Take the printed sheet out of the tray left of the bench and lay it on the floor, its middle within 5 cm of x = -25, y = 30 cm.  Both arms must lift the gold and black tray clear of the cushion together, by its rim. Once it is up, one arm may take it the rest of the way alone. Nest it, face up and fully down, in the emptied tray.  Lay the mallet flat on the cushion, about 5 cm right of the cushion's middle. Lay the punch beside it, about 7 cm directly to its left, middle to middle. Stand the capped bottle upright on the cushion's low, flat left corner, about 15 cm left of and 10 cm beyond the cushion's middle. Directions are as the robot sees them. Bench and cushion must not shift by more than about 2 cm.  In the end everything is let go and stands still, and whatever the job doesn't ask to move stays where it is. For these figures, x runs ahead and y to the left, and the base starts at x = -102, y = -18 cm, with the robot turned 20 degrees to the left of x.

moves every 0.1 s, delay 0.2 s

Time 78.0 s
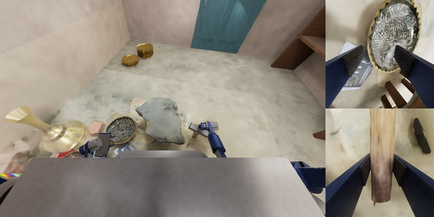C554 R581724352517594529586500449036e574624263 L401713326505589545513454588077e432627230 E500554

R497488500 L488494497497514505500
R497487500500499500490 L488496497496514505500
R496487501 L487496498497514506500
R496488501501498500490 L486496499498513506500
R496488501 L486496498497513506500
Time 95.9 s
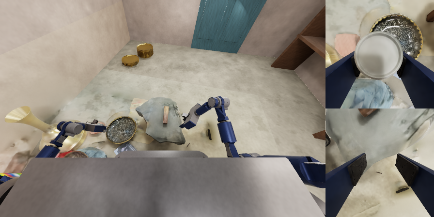C554 R541671343469594511545504589058e587622271 L384691346509590542598498482044e374622242 E500554

R510508495500492498500 L510495508500501499490
R510509494499492498500 L511494508
R509509495499492499500 L510495507
R509509495500492499500 L511495507
R509510495500491498500 L511494508500501500490
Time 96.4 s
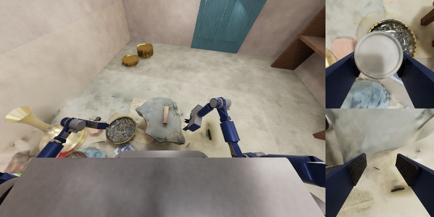C554 R546676340471596505529504596058e592622272 L390688351511590542598498481044e376623247 E500554

R509510495500491498500 L510495508
R509509495500492498500 L510495507
R508510496500493498500 L511495507500501500490
R507511496500493499500 L511495507
R507512495500492499500 L511495508
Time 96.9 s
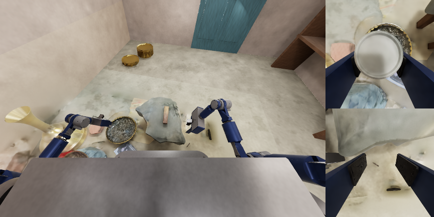C554 R551681337474596501515503599058e596622272 L395686354511590541598498479044e378623251 E500554

R507511496500492498500 L510495507500501499490
R507511496500493498500 L511495507
R506512496500493499500 L511495508
R506512496500493499500 L511495508
R505511496500494498500 L510495507500501500490
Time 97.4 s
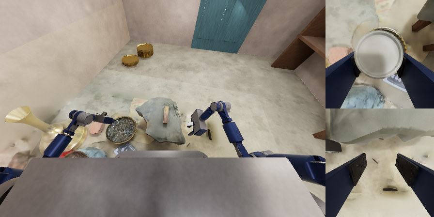C554 R554687335476597498501502600058e599622272 L400684358512590541597497478044e381623255 E500554

R505512496500494498500 L511495508
R505513497500494499500 L511496508
R505513497500494499500 L511496507
R504512497500494499500 L511495507501501500490
R504512497501494499478 L511496508
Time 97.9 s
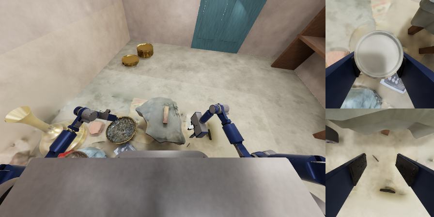C554 R557694333479598495488503599058e601622272 L407681362513590541597497477044e384623261 E500554

R504513497501494499478 L511496508
R503514497500495499492 L511495508500501499490
R503514497500495499500 L511495508
R504513497500495499500 L511496507
R503512497500495499500 L511496507
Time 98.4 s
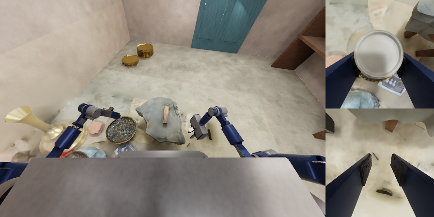C554 R559701332481598494477502597037e602622271 L412679366514590541597496476044e387622265 E500554

R503512498501495499500 L511496508500501500490
R503513498501495499500 L511496508
R503514497500496499500 L511496508
R502514497500496499500 L511496507500501500490
R502514498500495499500 L511496508
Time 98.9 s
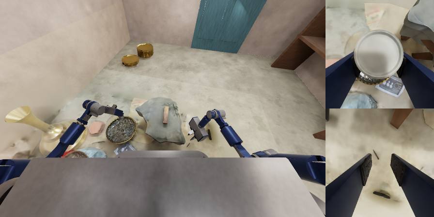C554 R561707331484598493469502595037e602622271 L418677370515590541597496475044e390621269 E500554

R502513498501495499500 L512496508
R502513498501496499500 L512496508500501500490
R502513497500496499500 L510496507
R502512498500497500500 L510496507
R501513499500497500500 L511497507500501499490
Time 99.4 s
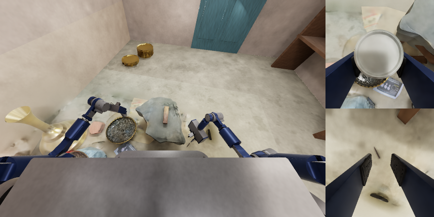C554 R562714329486599492461502592037e601621271 L424675373515590541596496473044e394620274 E500554

R500514498 L512496508
R500513498501498500500 L511496508
R501514498501497499500 L512496508
R501514498500497499500 L512496508
R500513499500497500500 L511496508500501500490
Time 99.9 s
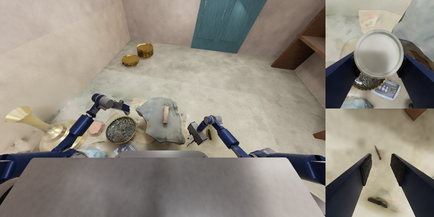C554 R563722328487599492456501590037e600621272 L430673378516590540596495472044e398617279 E500554

R500513499500497500500 L511496507
R500507499 L511496507
L511496508
L511496508500501499490
L512495508
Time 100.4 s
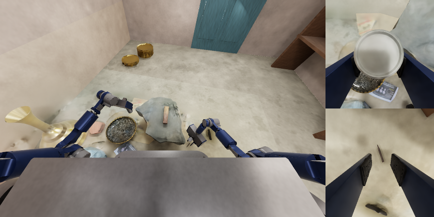C554 R563727327488599491453502588037e598621273 L435672381517590540596495472044e401615283 E500554

L511496508
L512496508
L512496508500501500490
L510496507
L510496507
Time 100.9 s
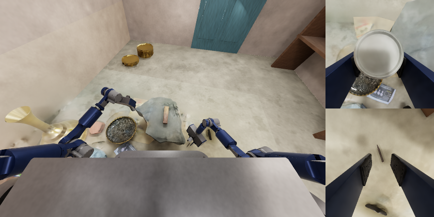C554 R563727327488599491453502588037e598621273 L441670385518590540595494471044e405612287 E500554

L511497507
L512496508500501500490
L512496508
L512496508
L512496508501501499490
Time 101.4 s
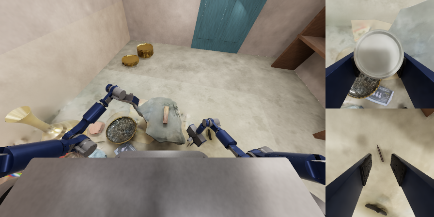C554 R563727327488599491453502588037e598621273 L447668389518590539595494470044e409609292 E500554

L511496508
L510497507
L512497507
L512499507500501500490
L512500508
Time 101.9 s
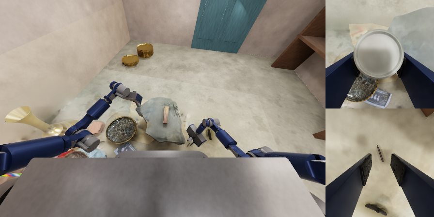C554 R563727327488599492453502588037e598621273 L454667393519590540595493469044e414604296 E500554

L512500508
L512499508500501500490
L511499507
L510498507
L509499506
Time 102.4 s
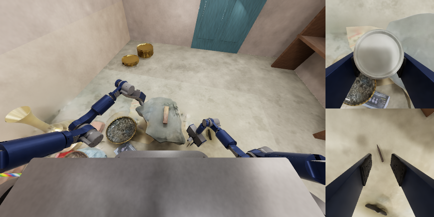C554 R563727327488599492453502588037e598621273 L459667397520590539594494468044e418600299 E500554

L508499505
L506502503
L504505502500501500490
L503506502
L503505502
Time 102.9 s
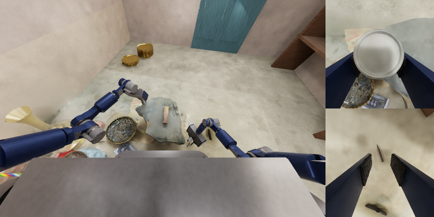C554 R563727327488599492453502588037e598621273 L462667399520590540594493467044e421596301 E500554

L503505501
L503504501
L502504501
L502503502
L502502502
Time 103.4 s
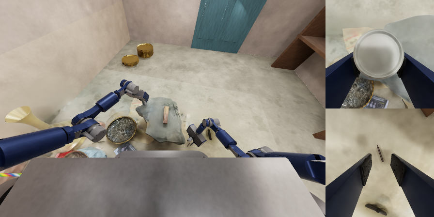C554 R563727327488599492453502588037e598621273 L463671400520590539594493467044e423594302 E500554

L502502501
L502503500
L501503500
L500503500
L500503500
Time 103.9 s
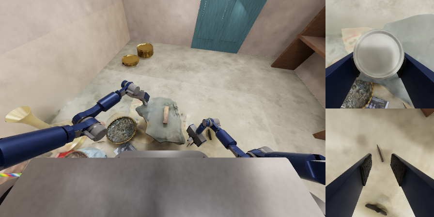C554 R563727327488599492453502588037e598621273 L464672400520590539594493467044e424593303 E500554

L501504500
L501504500
L500503500
L500503501
hold
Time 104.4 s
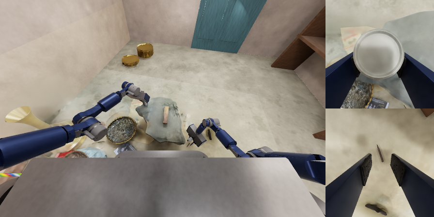C554 R563727327488599492453502588037e598621273 L464674400520590539594493467044e424593303 E500554

hold
hold
hold
R498506499501500503500 L500500499500500499529
R496511499502500507500 L500500500500500499529
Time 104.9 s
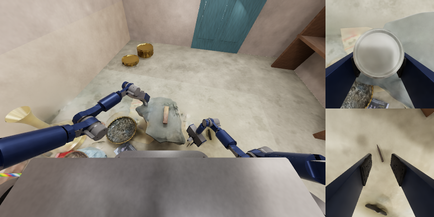C554 R563727327488599492453502588037e598621273 L464674401520590540594493467044e424592303 E500554

R495512499503500508500 L500500500500500500518
R497514497502500508500
R497514497502500508500
R496513499502500507500
R495513499501500504500 L499496498
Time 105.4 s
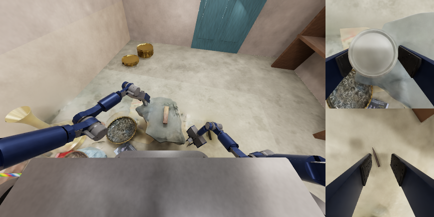C554 R560732328474596497453490588037e599622271 L465674401521589540594493467072e424593303 E500554

R496513499 L498490495
R497508498 L497488494
R499503501 L496490494
R500502501 L496490494
R500502500 L496488494
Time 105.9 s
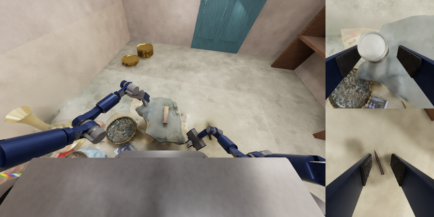C554 R559738326471596497453488588037e597622272 L464669398522589540594492466072e422597301 E500554

R500502500 L496488494
R500502501 L497490495
R500501501500499500463 L496491495
R500501502500499500463 L495490495
R501501500500500500486e500500501 L494490494
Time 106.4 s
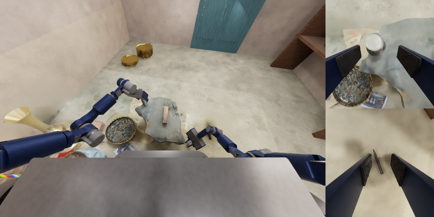C554 R559738326470595497453488588014e597621273 L463663395522589540594492466072e419600299 E500554

R500499501501500500495 L495489493
R500500499500500500495 L495489493
R500500499500500500495 L495489494
L496489495
L496492495
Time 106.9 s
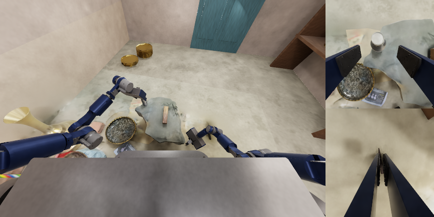C554 R559738327470595498453487587005e597621273 L459656392521589540594493466072e416603297 E500554

R502495501 L495492495
R504489501 L495490494
R505487500 L494489494
R504487499 L494490494
R504487500 L494490493
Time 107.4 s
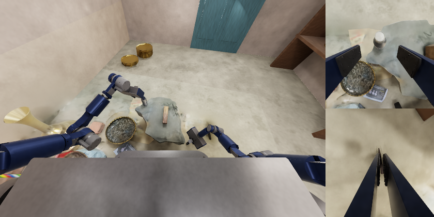C554 R560733328470595498453487588005e600622270 L457650389521589540594493466072e414604296 E500554

R504490499 L495492494
R503494499 L497496498
R502497499
R501497500
R501497500
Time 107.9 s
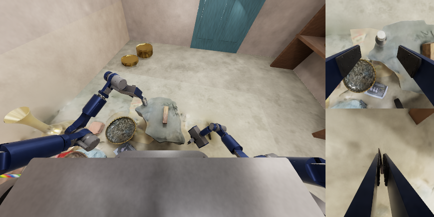C554 R562729328470595498453487587005e603623268 L455648388521589540594493466072e412604296 E500554

R501497500
R501497500
R501497499
R500497499
hold
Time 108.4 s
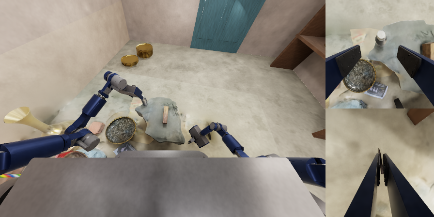C554 R562727328470595498453487587005e604623267 L455648388521589540594493466072e412604296 E500554

hold
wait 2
R500494501500501500495
R500489501499503500495
R500487502499503500495
R500486501500503500495
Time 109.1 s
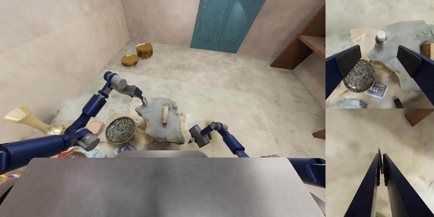C554 R562725328470595498455488589005e605623266 L455648388521589540594493466072e412604296 E500554

R500487501500503500495
R500487501499503500495
R500486502500503500495
R501487501500503500495
R500488501499504500495
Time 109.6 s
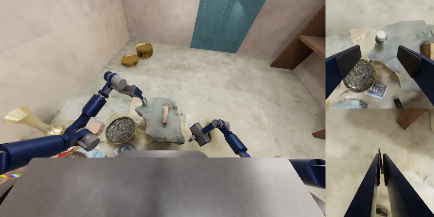C554 R562717329470595499460489591005e607624264 L455648387521589540594493466072e412604296 E500554

R499487502499505501495
R499487503500505501495
R498487502500505500495
R498487502499505500495
R498487502499504500495
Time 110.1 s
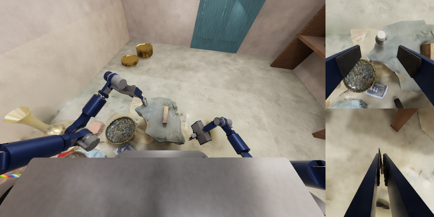C554 R561710330469595501469489594005e609624263 L455648387521589540594493466072e412604296 E500554

R498487503500505501495
R498487503500506501495
R497488502499506500495
R497488503499505500495
R497487503500505501495
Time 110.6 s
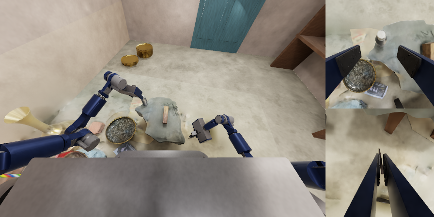C554 R560703331468595502479491597005e609625262 L455648387521589540594493466072e412604296 E500554

R497487503500506501495
R497488503499506500495
R496487503499506500495
R495487503500506501495
R495488504500506501495
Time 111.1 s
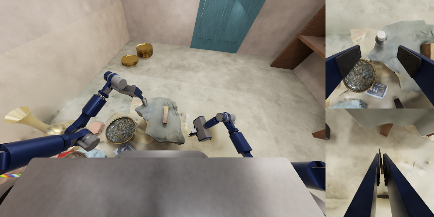C554 R558696332468595504490492599005e608625262 L455648387521589540594493466072e412604296 E500554

R496488504500506501495
R496488503499506501495
R495488503499506501495
R494488504500506501495
R493488504500507500495
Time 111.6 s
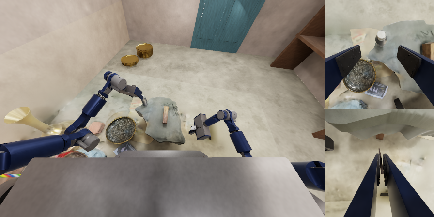C554 R556690334467594507502493600005e606625262 L455648387521589540594493466072e412604296 E500554

R493489504500507500495
R492489505500506501495
R492490505499506501495
R492490504499507501495
R492489505500507501495
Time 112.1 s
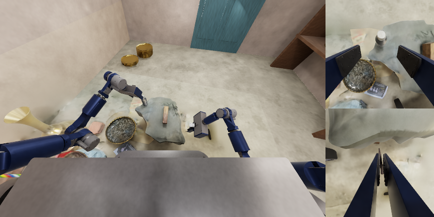C554 R551684336467594511516495599005e601626262 L455648387521589540594493466072e412604296 E500554

R491491505500506501495
R490492505500506501495
R490491505500506501495
R490491504500506501495
R490491505500506501495
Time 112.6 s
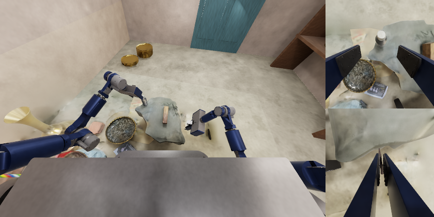C554 R547679338467593514527495596005e596626263 L455648387521589540594493466072e412604296 E500554

R490492505500506501495
R489492505500506501495
R489493505500506501495
R489493505500506501495
R489493505500505501495
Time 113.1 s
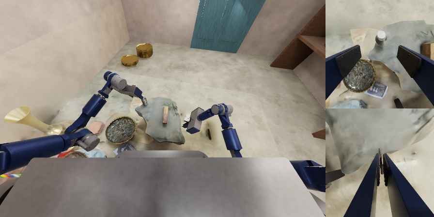C554 R542675341467593518539496592005e591625264 L455648387521589540594493466072e412604296 E500554

R488493505500505501495
R489493505500506500495
R489493505500506500495
R488493505500505501495
R489493505500505501495e493497504
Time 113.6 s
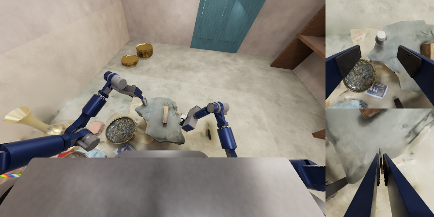C554 R536671344469593521549497587005e585624265 L455648387521589540594493466072e412604296 E500554

R489493505500505501495
R489493505500505501495
R489493505500506501495
R489493505500505501495
R489493505500505501495
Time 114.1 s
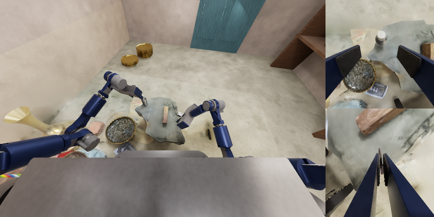C554 R530667346469592524558498582005e579623267 L455648387521589540594493466072e412604296 E500554

R489494505500506501495
R488493505500505500495
R488493505500505500495
R489493505501505501495
R489493506501506501495
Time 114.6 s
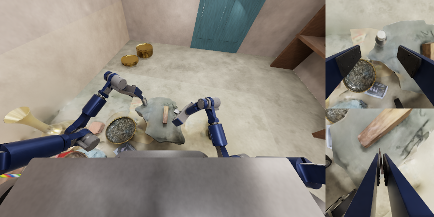C554 R523663349471592527566499575005e572621268 L455648387521589540594493466072e412604296 E500554

R489494506500506501495
R488494505500506501495
R488494505500506501495
R488494506501505501495
R489494506501505501495
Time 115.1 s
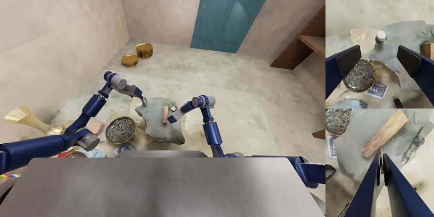C554 R518661352473591530574500567005e566618269 L455648387521589540594493466072e412604296 E500554

R489495505500506501495
R488495506500507501495
R488496506501507501495
R488496506501506501495
R488497506500506501495
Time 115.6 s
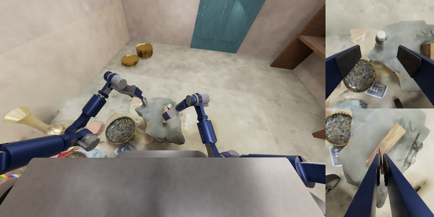C554 R512658355475590534582501558005e560615269 L455648387521589540594493466072e412604296 E500554

R488498506500507501495
R487498506501508501495
R488498506501507501495
R488500507500507501495
R488502507500508501495
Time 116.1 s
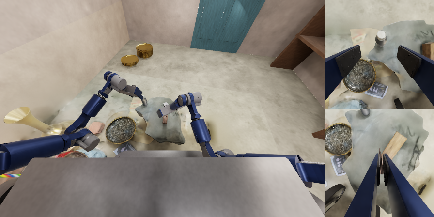C554 R505657358478590538589502546005e554611269 L455648387521589540594493466072e412604296 E500554

R487502507501508501495
R488503507501507500495
R489504506501507500495
R490505506501508501495
R490506507501508501495
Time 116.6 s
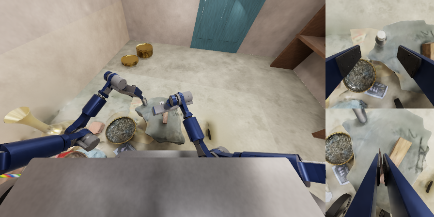C554 R499659362483589542595502532005e548607270 L455648387521589540594493466072e412604296 E500554

R490506507501507501496
R491507506501506501496
R493508506501505500496
R494508505500505500496
R494507505500505501496
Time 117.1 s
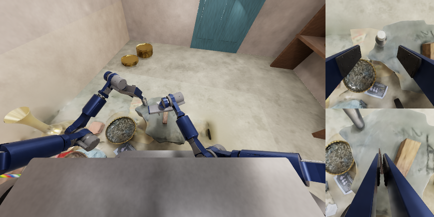C554 R494663365488588545598503520005e545603272 L455648387521589540594493466072e412604296 E500554

R495506504501504501496
R497506503
R499507503
R500507503
R500506502
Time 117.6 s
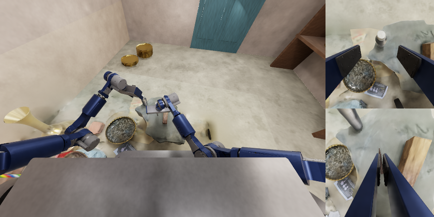C554 R492666367489588546599505514005e543600274 L455648387521589540594493466072e412604296 E500554

R500505502500501500496
R500505502
R500505502
R500504502
R500503501
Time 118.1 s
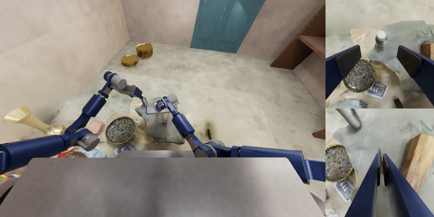C554 R491669368490588546599505513005e543599275 L455648387521589540594493466072e412604296 E500554

R500503501500501500496
R500503502
R500503501
R500503501
R500504501
